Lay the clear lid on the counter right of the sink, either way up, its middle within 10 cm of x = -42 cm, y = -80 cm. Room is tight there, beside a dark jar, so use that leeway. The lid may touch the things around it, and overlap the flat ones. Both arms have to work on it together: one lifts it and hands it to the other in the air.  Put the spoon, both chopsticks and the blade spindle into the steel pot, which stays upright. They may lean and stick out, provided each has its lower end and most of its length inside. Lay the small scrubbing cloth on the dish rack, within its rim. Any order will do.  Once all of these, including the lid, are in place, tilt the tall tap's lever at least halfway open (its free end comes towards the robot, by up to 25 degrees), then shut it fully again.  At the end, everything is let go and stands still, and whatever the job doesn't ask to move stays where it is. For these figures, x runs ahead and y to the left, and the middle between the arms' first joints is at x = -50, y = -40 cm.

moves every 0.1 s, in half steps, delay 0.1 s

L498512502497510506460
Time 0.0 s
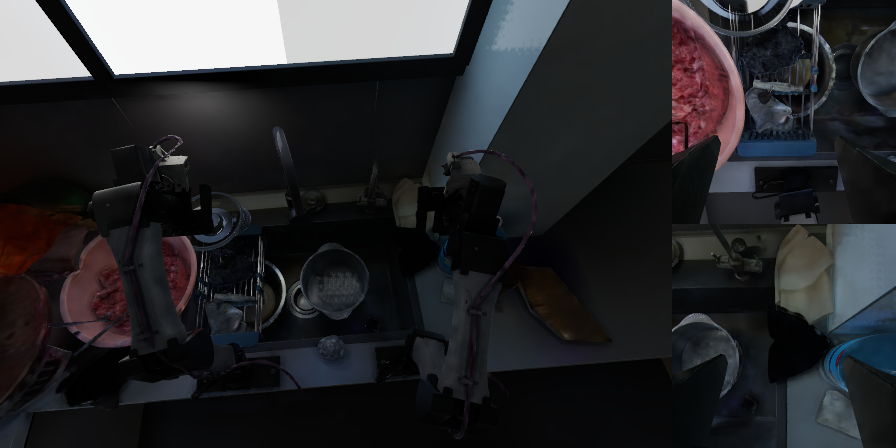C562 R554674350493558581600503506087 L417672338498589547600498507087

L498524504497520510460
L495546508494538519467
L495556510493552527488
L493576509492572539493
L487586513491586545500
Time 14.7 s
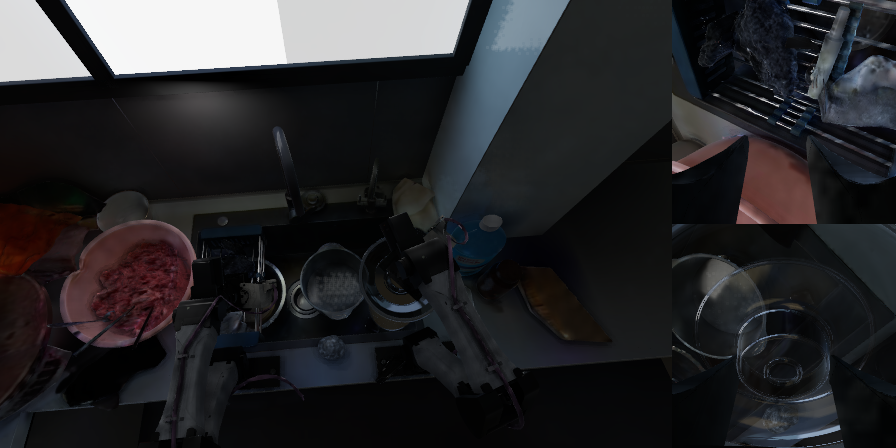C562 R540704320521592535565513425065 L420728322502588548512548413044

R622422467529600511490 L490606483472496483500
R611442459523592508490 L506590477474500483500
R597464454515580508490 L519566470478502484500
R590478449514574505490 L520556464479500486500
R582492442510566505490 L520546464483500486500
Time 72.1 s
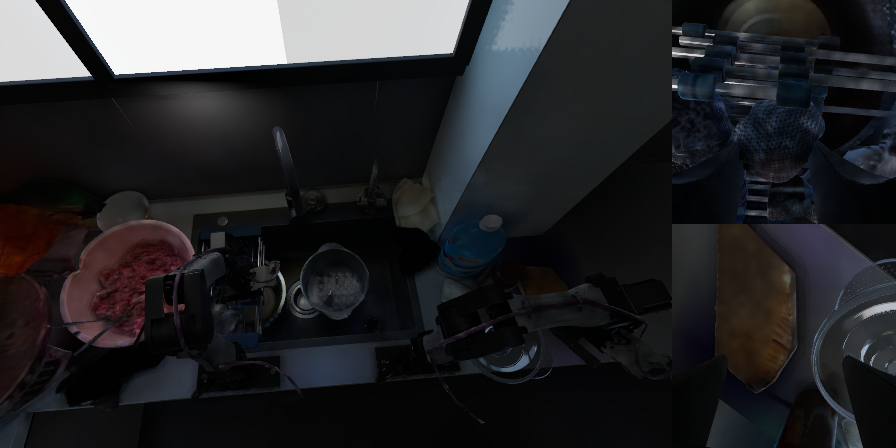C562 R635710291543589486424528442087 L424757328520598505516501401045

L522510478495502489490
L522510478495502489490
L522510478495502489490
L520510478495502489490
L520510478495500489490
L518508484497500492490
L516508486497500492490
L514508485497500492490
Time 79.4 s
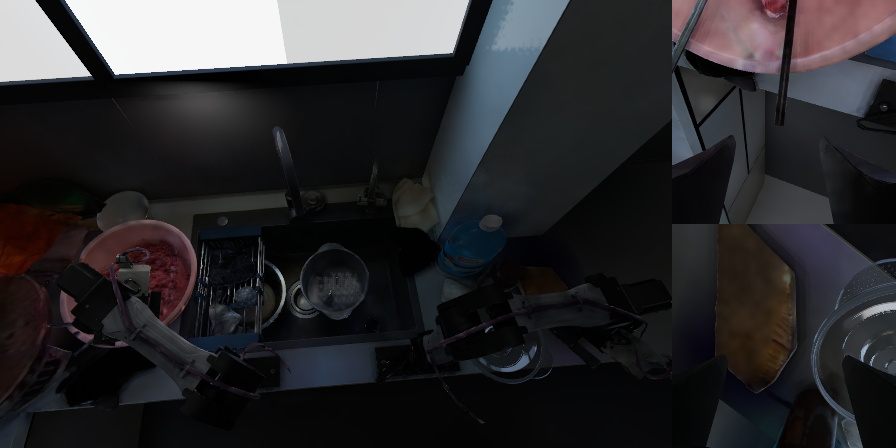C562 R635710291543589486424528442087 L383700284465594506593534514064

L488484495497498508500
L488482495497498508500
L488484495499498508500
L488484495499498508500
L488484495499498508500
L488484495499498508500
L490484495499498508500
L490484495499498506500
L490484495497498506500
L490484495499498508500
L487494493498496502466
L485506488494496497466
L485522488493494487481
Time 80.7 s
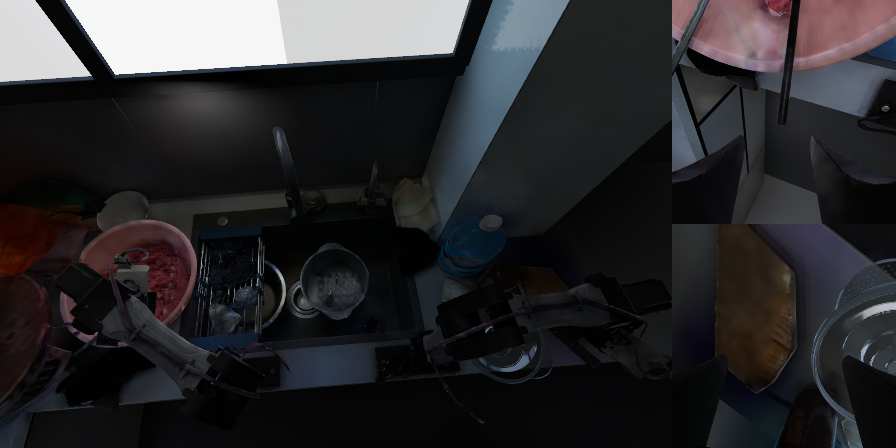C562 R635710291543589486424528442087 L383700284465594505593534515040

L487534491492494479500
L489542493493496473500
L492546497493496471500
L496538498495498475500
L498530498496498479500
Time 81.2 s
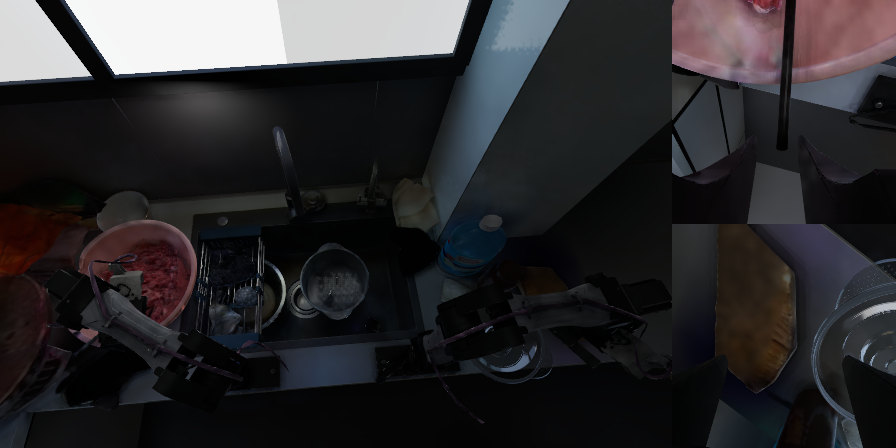C562 R635710291543589486424528442087 L380708282480598498596520519031

L500516498499500488500
L500506498501502492500
hold
hold
hold
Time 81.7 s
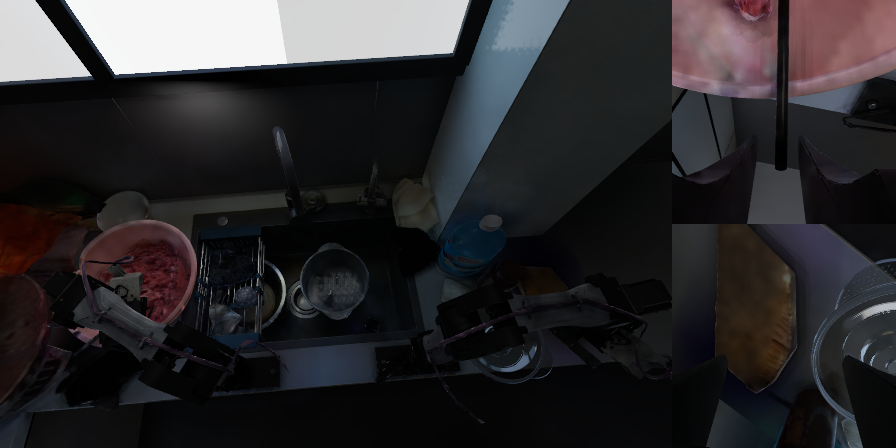C562 R635710291543589486424528442087 L380711282486599497597514520031

hold
hold
hold
L498496502
L498496502
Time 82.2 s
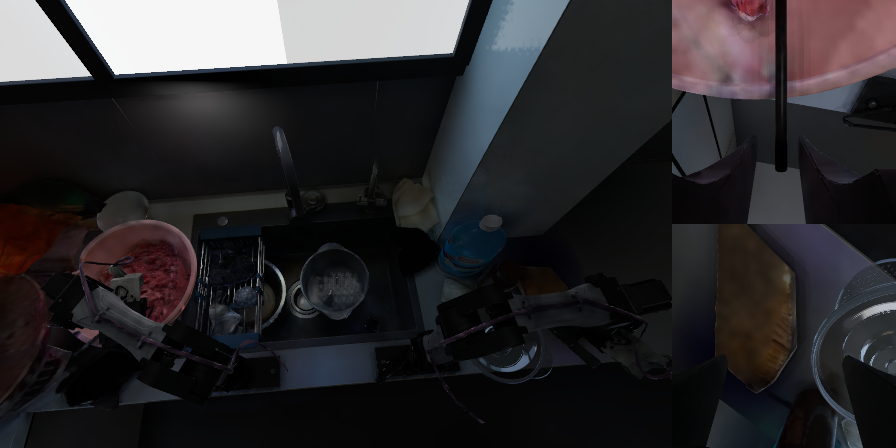C562 R635710291543589486424528442087 L380711282487599497597513518031

hold
hold
L498498500500500502470
L498498500500502502470
L500500500500500502487
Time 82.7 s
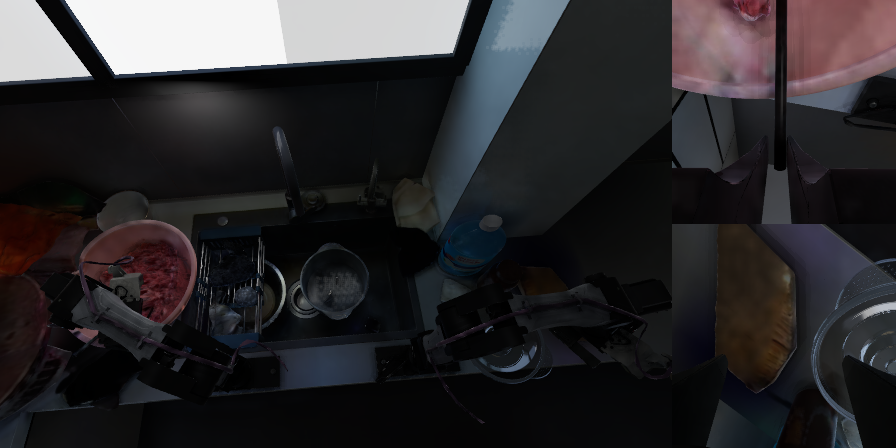C562 R635710291543589486424528442087 L380711282487599497597513518011

L500500500500498500493
L502500500500498500493
L500500500500498502493
L501486494501500508493
L503474488501502514493
L506450479503504526493
L507430471504506539493
L532422483515508546493
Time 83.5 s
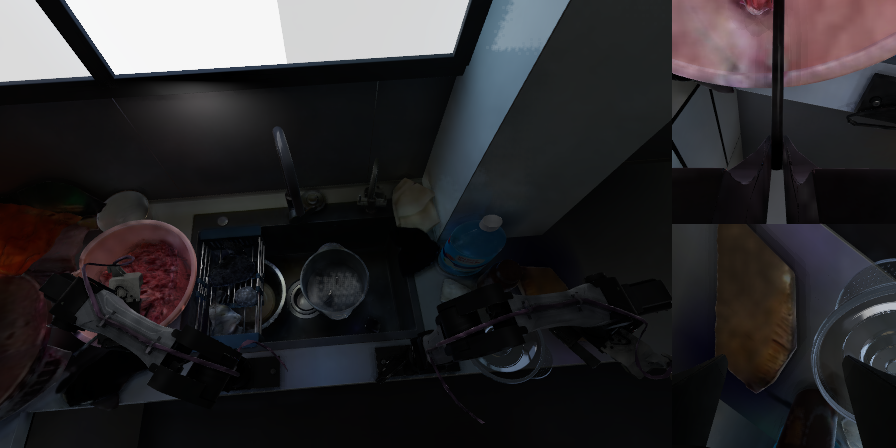C562 R635710291543589486424528442087 L381707281480598500597519517008

L556424502523512549493
L589452537536522536493
L611488568544530519493
L628530582547536493493
L636548583549538477493
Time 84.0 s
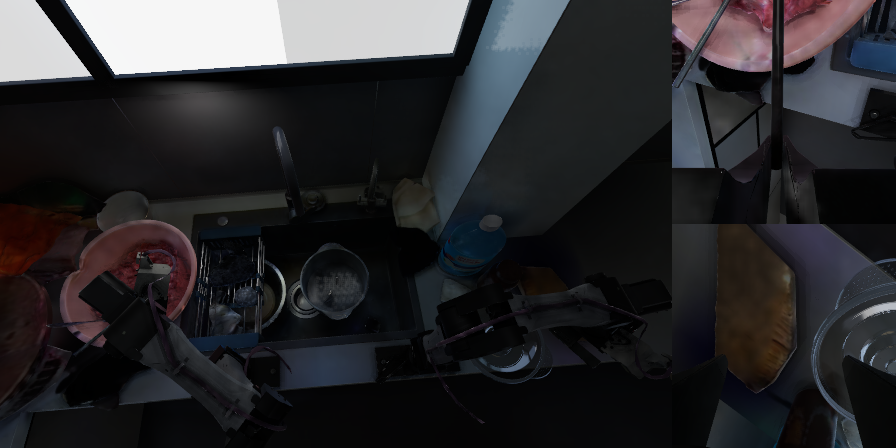C562 R635710291543589486424528442087 L395693287456585529589544507008

L635564577538538466493
L631570572530538463493
L628580564518538462493
L627586554508536463493
L628592544497534470493
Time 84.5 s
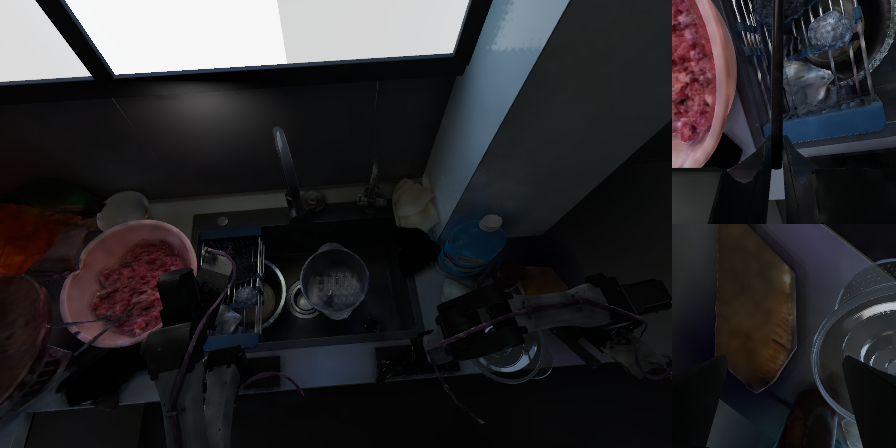C562 R635710291543589486424528442087 L423704305490580559593529477008

L629596536493532475493
L625600531488526483493
L620602529485520490493
L613606530484512496493
L608608529486506501493
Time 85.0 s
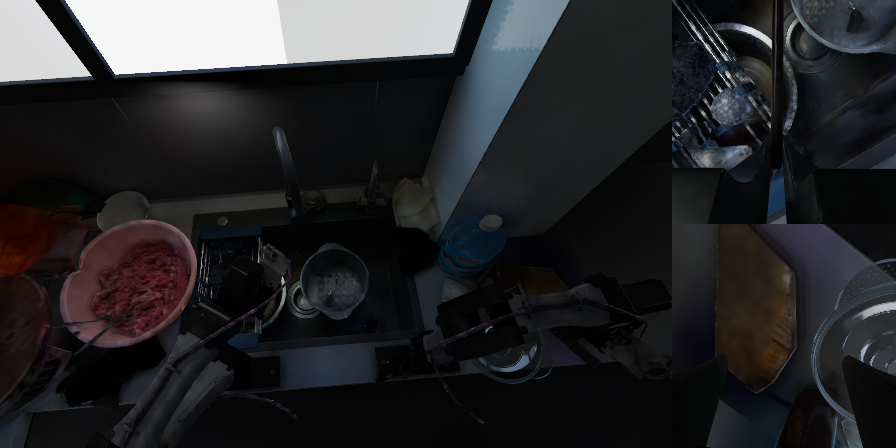C562 R635710291543589486424528442087 L454720316524580555583513446008

L594614522485502506493
L585618515485500510493
L559602508484498514493
L538590502484496516493
L521556506488494515493
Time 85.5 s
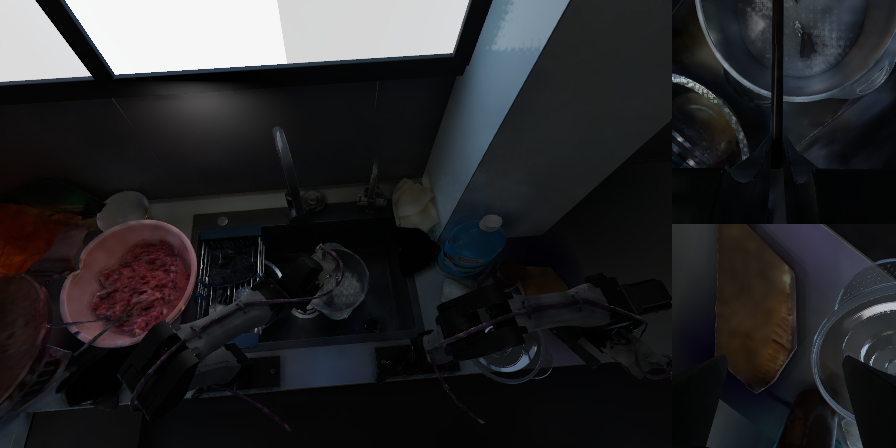C562 R635710291543589486424528442087 L475742321524588542577509437008

L520528516495494510493
L516504518504494504493
L509498513506496503493
L503496508506496501493
L501496508506496501493
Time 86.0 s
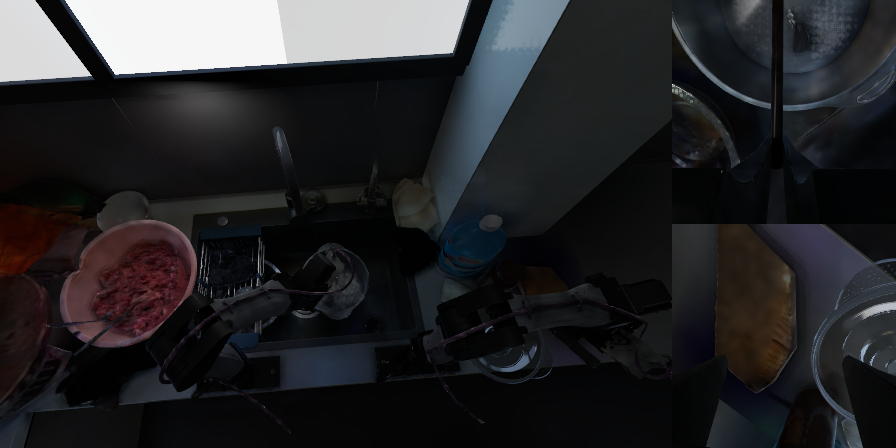C562 R635710291543589486424528442087 L478748321519591536577509437008

L501498508506496501493
L501498508506496501493
L501498508506496503493
L501498508506496503493
L501496508506496501493
L501496508506496501493
L501496508506496501493
L499496508506496501493
L501496508506496501493
L503510512501496506493
L506524515495496512493
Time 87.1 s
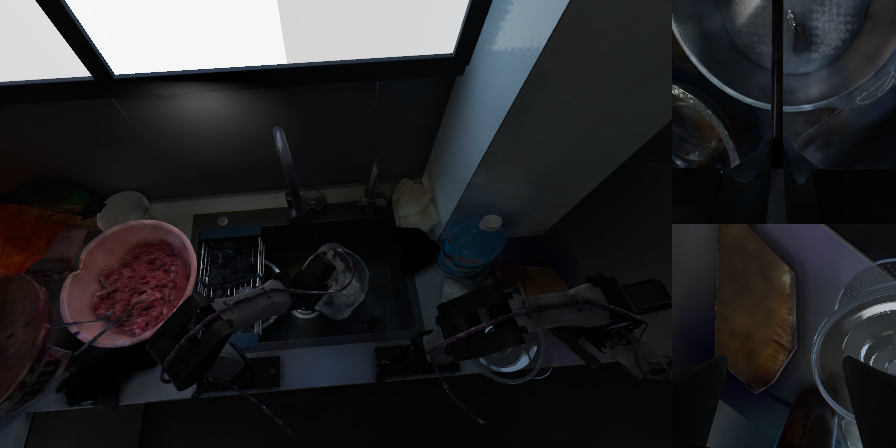C562 R635710291543589486424528442087 L478749322519592535577509437008

L508550519486496521493
L508568521479496526493
L508570519477498526493
L508564519479498524493
L508550519484498518493
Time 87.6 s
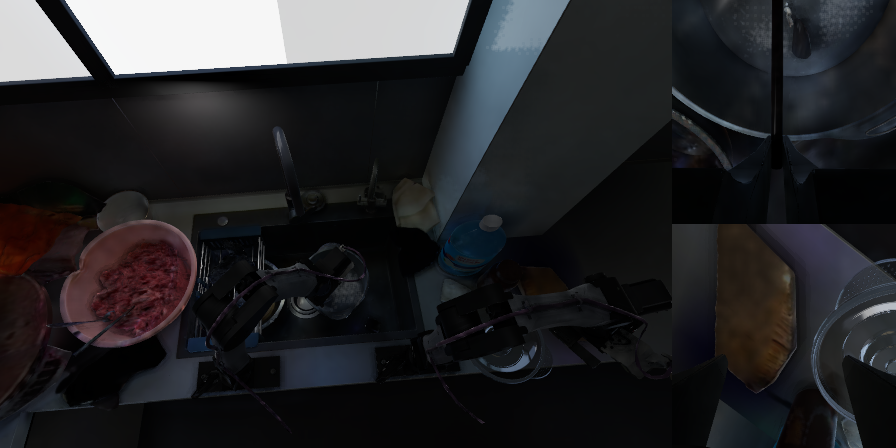C562 R635710291543589486424528442087 L481760324505598521576510435008

L506546517486498517493
L503536512489498513493
L499532508491500511493
L496518504495500508493
L496510502
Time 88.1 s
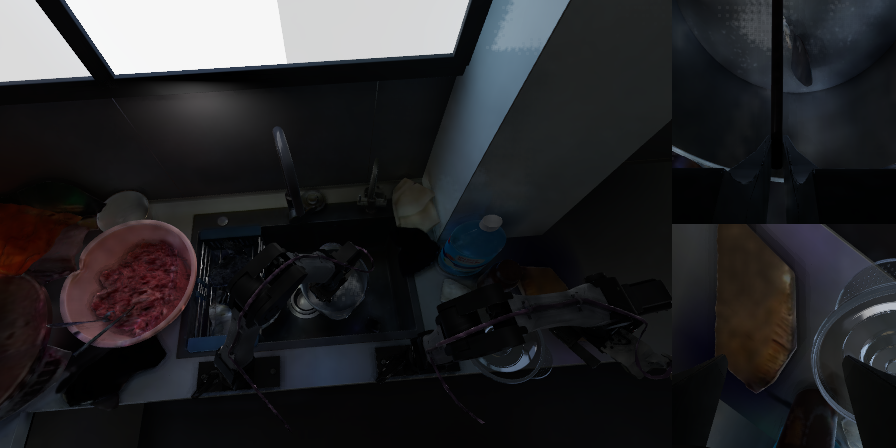C562 R635710291543589486424528442087 L483769327496599512575511435008

L494504499
L494504499
L494504499
L494504499
L494504499
L494504499
L492504499
L494504499
L494504499
L494504499
L494504499
L494504499500500502523
L494502499500502502523
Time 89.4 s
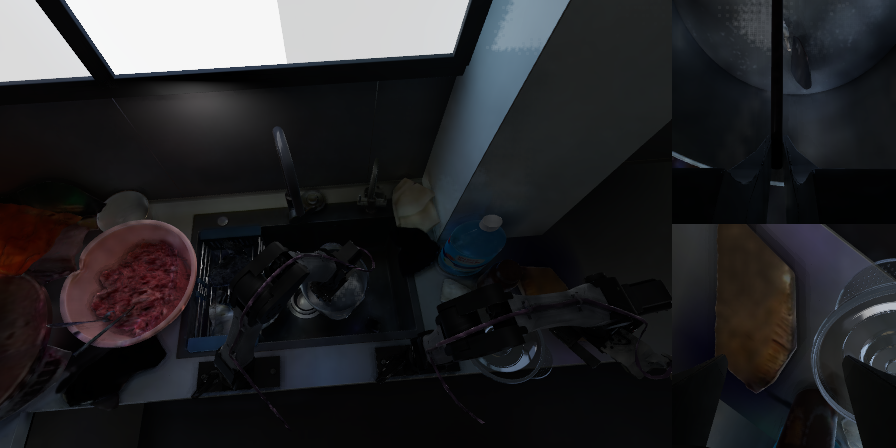C562 R635710291543589486424528442087 L483769328495599511575511434009

L494502499500500502518
L496502500
L500488504504498498500
L505472509506500497500
L501446510509500491500
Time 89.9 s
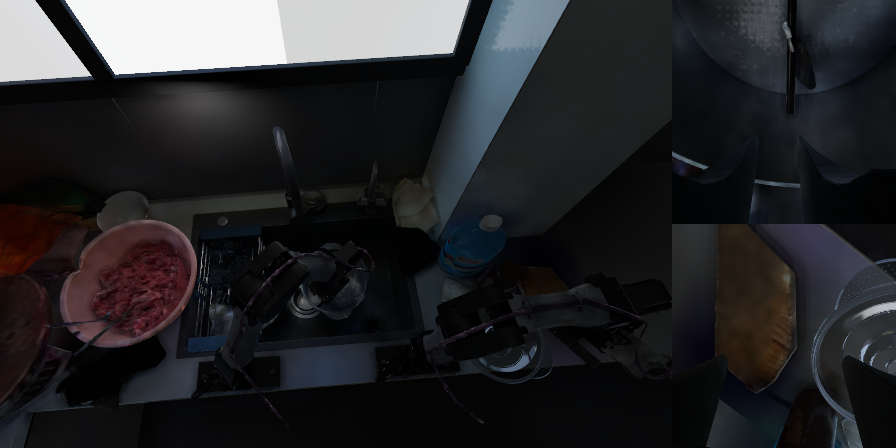C562 R635710291543589486424528442087 L482769327495599511574511434029

L499418514512500485500
L473392507510498479500
L441386488504498480500
L407392462498498482500
L395398451496500481500
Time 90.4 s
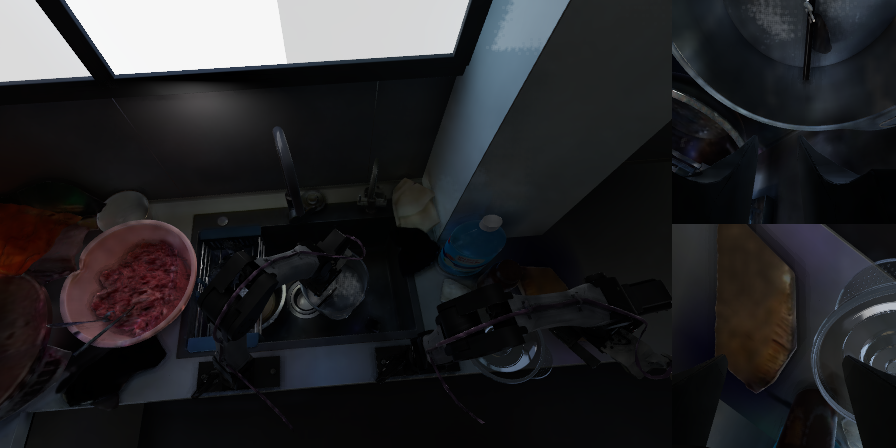C562 R635710291543589486424528442087 L476753328502599514577507437029

L385404444494498485500
L381412445493498489500
L379420443492498495500
L380424441492498499500
L382424441496496502500
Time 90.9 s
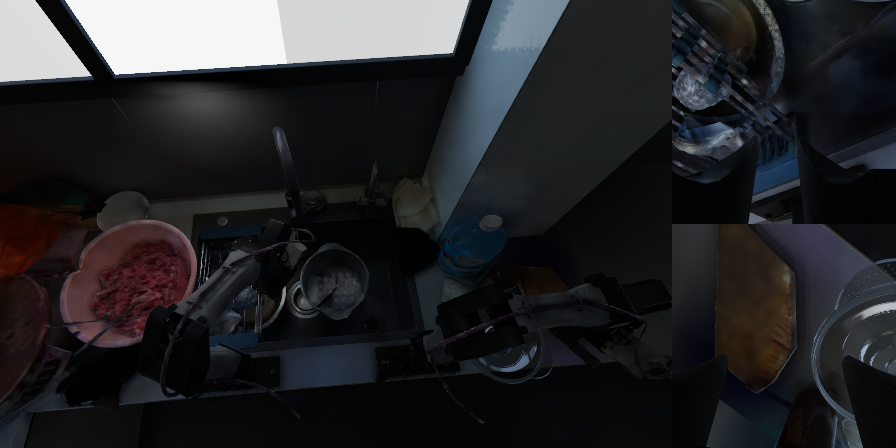C562 R635710291543589486424528442087 L449732317505600506583499445029

L383420447500494504500
L380414459507492507500
L375414465511492511500
L365416464510490519500
L359418461509492525500
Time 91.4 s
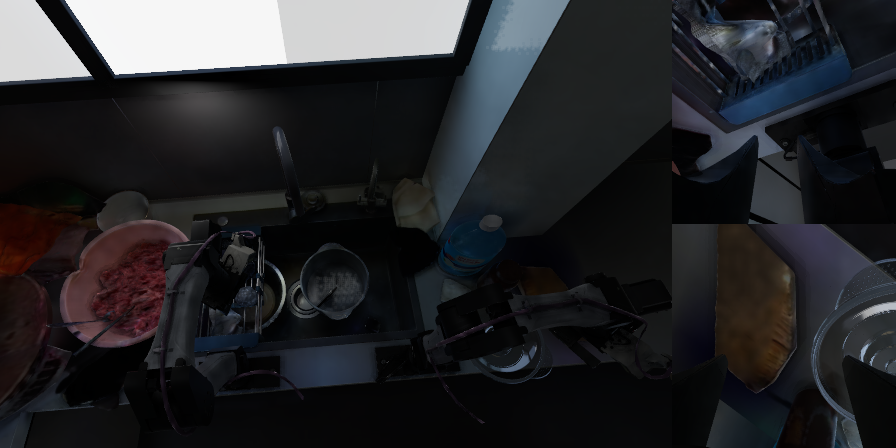C562 R635710291543589486424528442087 L423715304502600501592498460029

L353420460507494527500
L350422458505496527500
L345428460503500526500
L345438460497504524500
L346450456496508522500
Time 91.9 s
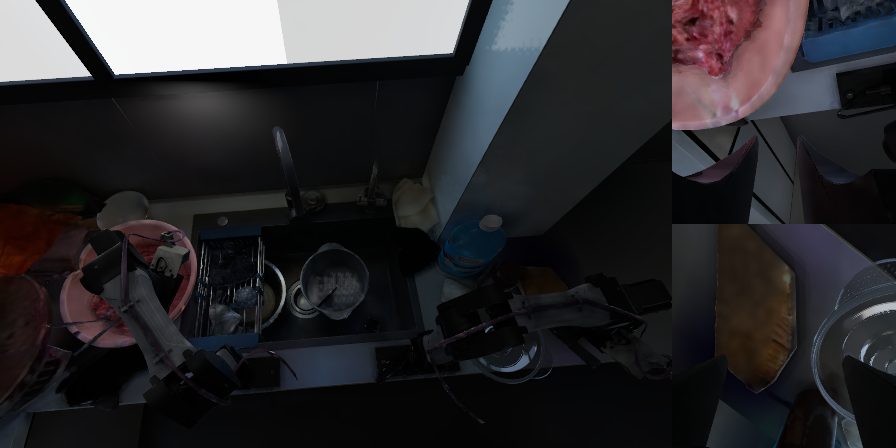C562 R635710291543589486424528442087 L392700296488599505596513476029

L346456454496510520500
L351468446496510518500
L358476439497510514500
L386492440495510508500
L405506448496510502500
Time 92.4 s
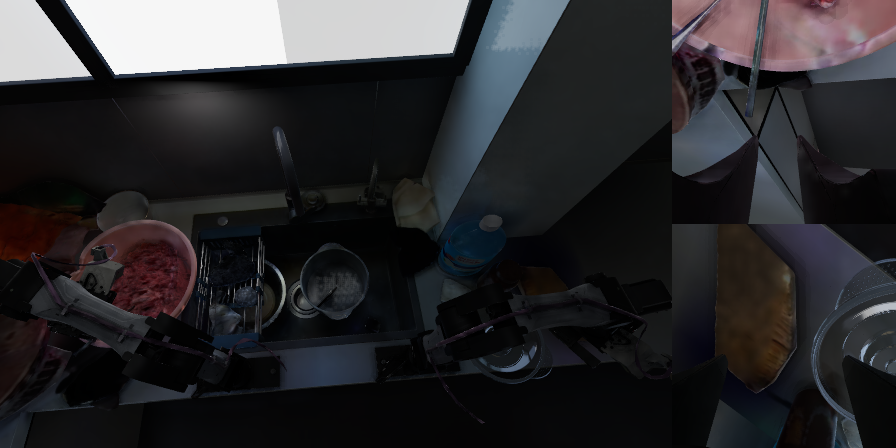C562 R635710291543589486424528442087 L361693284478598502595522480029

L441518472498510496500
L461524488501508492500
L482514502502506496500
L489502505504504500500
L495494508506502503500
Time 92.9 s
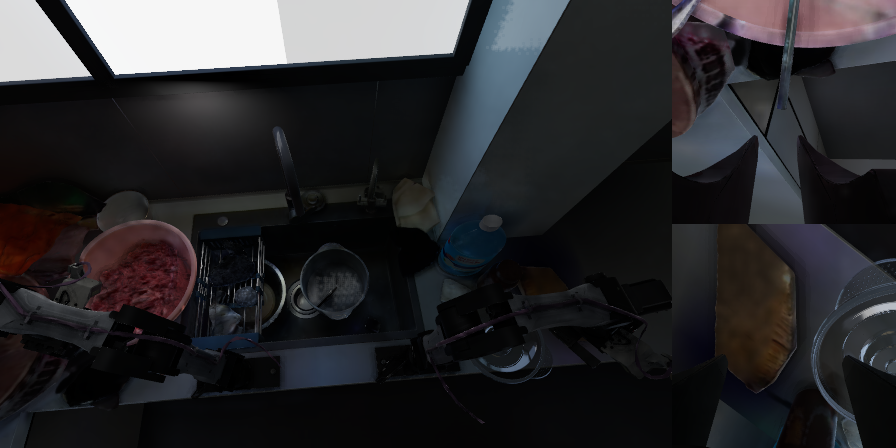C562 R635710291543589486424528442087 L351698277483599499596516477029

L495494506506502503500
L495494506
L497496506
L497496508
L497496506
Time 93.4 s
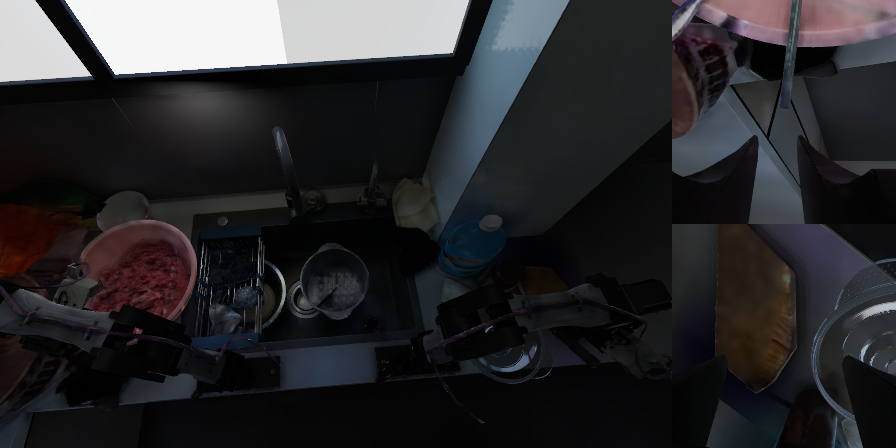C562 R635710291543589486424528442087 L350698277483599500596517476029

L499496506
L499496506
L499496506
L499496506
L499498506
L499496506
L499496506
L499512508503504494500
L499528508501508486500
L501542508500506480500
L501548508500502478500
L501542506502498480500
L501538506502498482500
